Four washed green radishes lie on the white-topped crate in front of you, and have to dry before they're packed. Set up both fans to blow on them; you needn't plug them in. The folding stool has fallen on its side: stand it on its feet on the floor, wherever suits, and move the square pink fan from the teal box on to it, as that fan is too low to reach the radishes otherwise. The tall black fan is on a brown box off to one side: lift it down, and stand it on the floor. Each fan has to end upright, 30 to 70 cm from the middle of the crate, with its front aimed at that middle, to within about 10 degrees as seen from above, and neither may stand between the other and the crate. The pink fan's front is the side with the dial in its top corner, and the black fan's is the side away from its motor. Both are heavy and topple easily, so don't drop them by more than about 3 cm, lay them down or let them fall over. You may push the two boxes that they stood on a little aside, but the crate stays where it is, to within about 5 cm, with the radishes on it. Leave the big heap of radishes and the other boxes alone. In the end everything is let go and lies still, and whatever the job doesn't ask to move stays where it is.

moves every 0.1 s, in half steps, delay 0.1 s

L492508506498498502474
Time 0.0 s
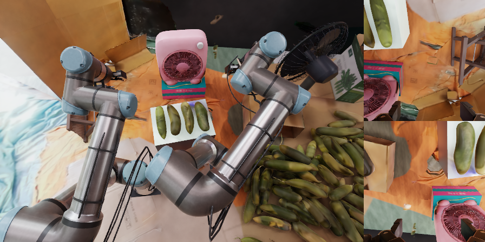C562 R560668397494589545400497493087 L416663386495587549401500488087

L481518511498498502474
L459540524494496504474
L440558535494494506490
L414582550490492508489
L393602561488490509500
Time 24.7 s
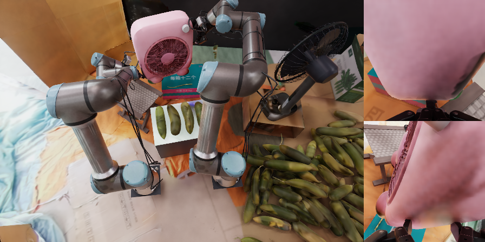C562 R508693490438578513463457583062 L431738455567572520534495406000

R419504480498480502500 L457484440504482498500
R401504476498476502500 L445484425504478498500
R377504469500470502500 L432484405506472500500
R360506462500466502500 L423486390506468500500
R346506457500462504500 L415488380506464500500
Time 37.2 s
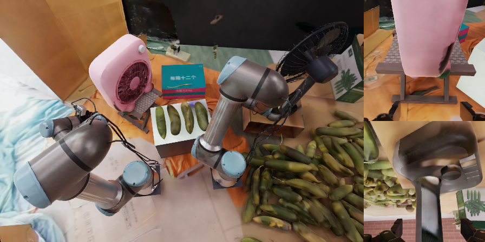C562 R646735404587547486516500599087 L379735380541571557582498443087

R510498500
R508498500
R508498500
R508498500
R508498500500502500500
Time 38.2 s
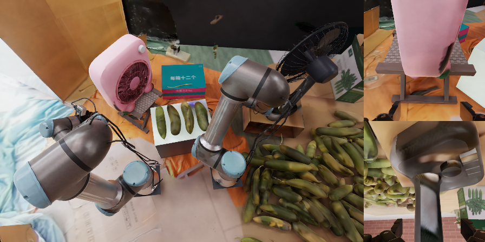C562 R648734404587547484518500598087 L379735380541571557582498443087

R510500500500502500500
R508500500
R506500500
R506500498
R508498498
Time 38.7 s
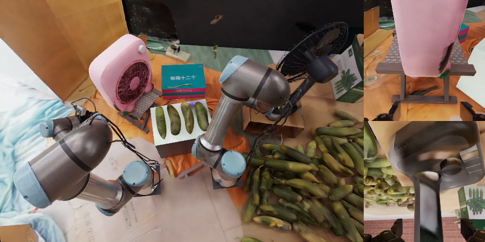C562 R649734404587547484518500598087 L379735380541571557582498443087

R508498498
R508498498
R508498500
R508500500
R508500500
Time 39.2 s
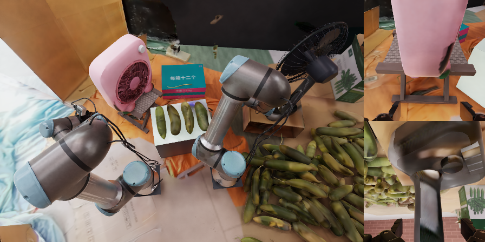C562 R651734403587547483519500598087 L379735380541571557582498443087

R508500500
R508500498
R508498498
R508498498
R508498498
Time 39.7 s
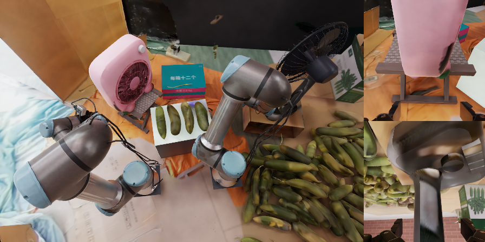C562 R652734403587547483519500598087 L379735380541571557582498443087

R508500500
R508500500
R508500500
R508500500
R508498498
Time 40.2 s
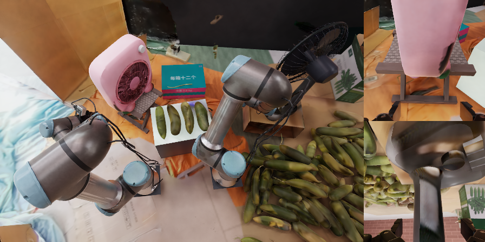C562 R653734403587547483519500598087 L379735380541571557582498443087

R508498498
R508498498
R508498500
R508500500
R508500500
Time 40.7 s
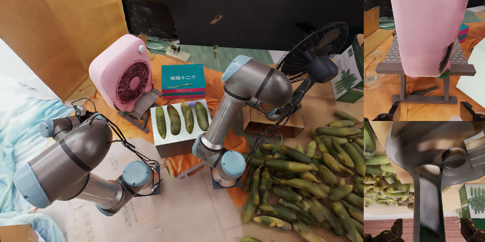C562 R654733403587547483519500598087 L379735380541571557582498443087

R508500500
R508500498
R508498498
R508498498
R508498498
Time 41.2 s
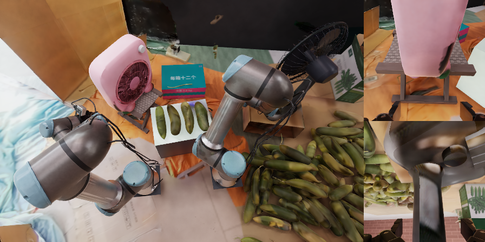C562 R655733403587547483519500598087 L379735380541571557582498443087

R506498500
R506500500
R506500500
R506500500
R506500500
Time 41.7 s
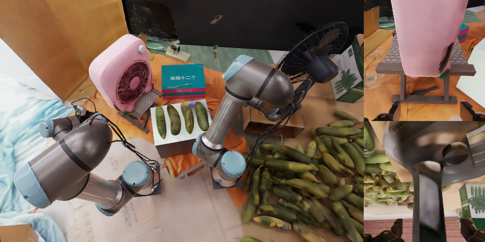C562 R657733402587547483519500598087 L379735380541571557582498443087

R508500500
R508498498
R508498498
R508498498
R508498500
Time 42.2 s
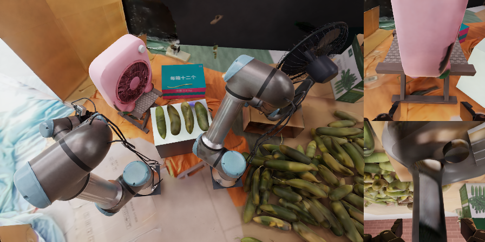C562 R658733402587547483519500598087 L379735380541571557582498443087

R508500500
R508500500
R508500500
R508500498
R508500498
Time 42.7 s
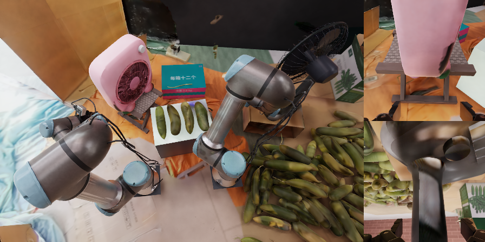C562 R659733402587547483519500598087 L379735380541571557582498443087

R508498498
R500500500
R500500500
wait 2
R504500500500496496500
R510500498498494492500
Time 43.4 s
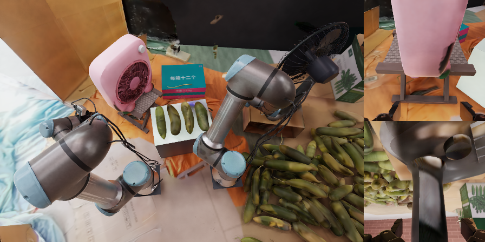C562 R660733402587547483519500598087 L379735380541571557582498443087

R518500497498494490500
R524500495498494490500
R520500497498496492460
R516500497498496496460
R510500500500498498460
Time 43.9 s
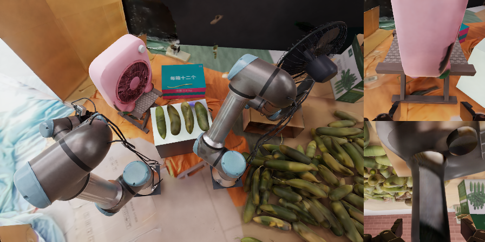C562 R662733401589543486516500599087 L379735380541571557582498443087

R506500500
R502502502500500500460
R502502502500500500460
R500502502500500500460
R500502502500500500460
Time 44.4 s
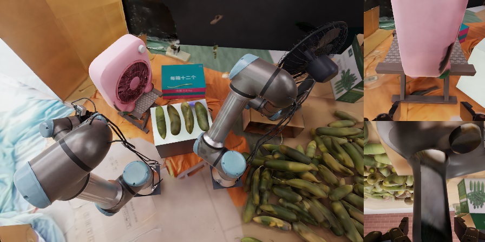C562 R663733401590542486516500599071 L379735380541571557582498443087

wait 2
R500496502
R500492502
R500478502
R500466502
R500456502
R500444500
R502448500
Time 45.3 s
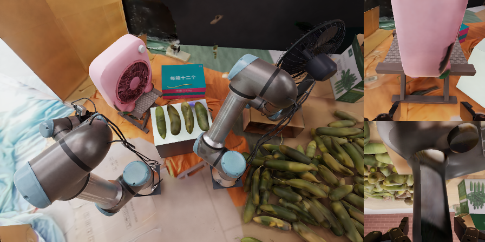C562 R663731401589543485516501599071 L379735380541571557582498443087

R502452502
R500500500500500500490
hold
R500514500
R500522500
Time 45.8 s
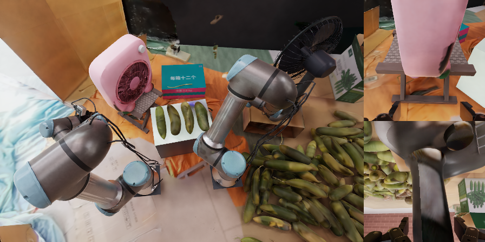C562 R663729401589543485515502599071 L379735380541571557582498443087

R500528500
R500526500
R498526502
R496520504
R496514504
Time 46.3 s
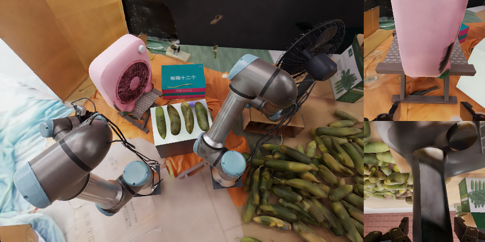C562 R663731400589542485516501599071 L379735380541571557582498443087

R496512506
R496512506
R496510506
R496510506
R496510506
R496506506
R496502506
R496494506
R496488506
R496480506
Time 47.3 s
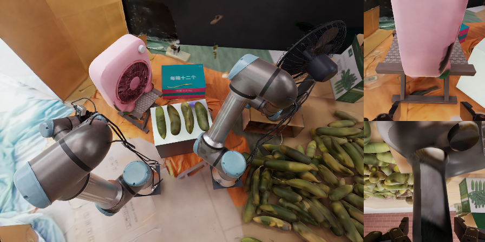C562 R663731400589542485517501599071 L379735380541571557582498443087

R498472506
R498464504
R498458502
R500458502
R500462502
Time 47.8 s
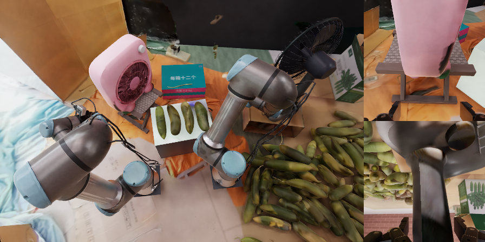C562 R663729401589544485515503599071 L379735380541571557582498443087

R502468502
R502474502
R502480502
R502484502
R502484502
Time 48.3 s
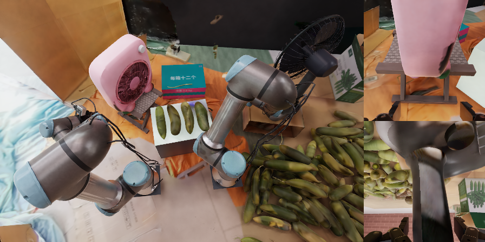C562 R663727401589544485515503599071 L379735380541571557582498443087

R502486502
R502486502
R502486502
R498484504502498498490
R496482506504496498490
R487478511506492500490
R479474515508490502490
R467470523510482502490
R455466530512476503490
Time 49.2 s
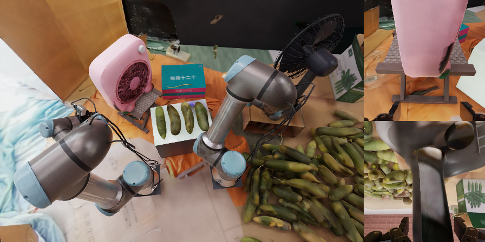C562 R661726402588545488513502599071 L379735380541571557582498443087

R438466539512468503490
R426464549512462503490
R411466556510454502490
R401468562508450502490
R393470565506444500490
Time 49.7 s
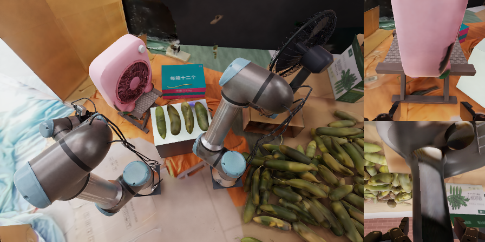C562 R652723407588548505496498600071 L379735380541571557582498443087

R387474569504442498490
R383476569504440498490
R379480571504438498490
R377482569504438498490
R375484569504438498490
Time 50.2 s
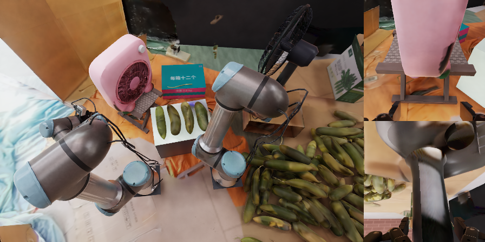C562 R635721417582549531466496594071 L379735380541571557582498443087

R373486568504438498490
R373488566504438498490
R371490566504438498490
R371492564504438498490
R371496564504438498490
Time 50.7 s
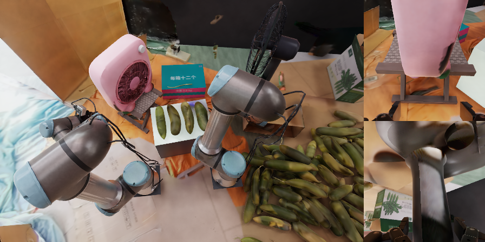C562 R617721427567549555438496579071 L379735380541571557582498443087

R373500562504438498490
R377508563504438498490
R381514563504438498490
R387526561504436498490
R393536561504436498490
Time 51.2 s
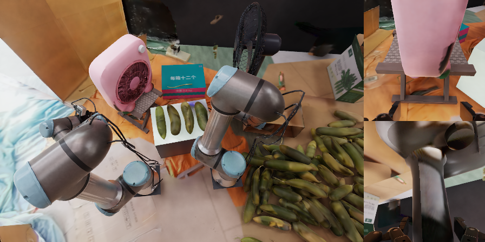C562 R598723437546549574416495555071 L379735380541571557582498443087

R405550560504438498490
R415562558504438498490
R427578559502438498490
R437588559504438498490
R449600560504440498490
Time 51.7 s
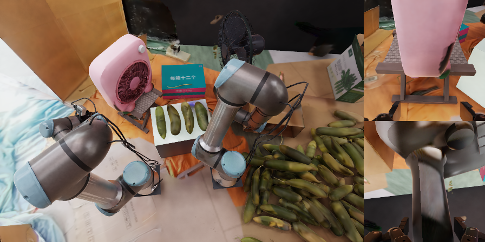C562 R584733446519549585403495525071 L379735380541571557582498443087

R459608558504442500490
R472612555504446500490
R480614551502450500490
R486610543502458500490
R492606538502464500490
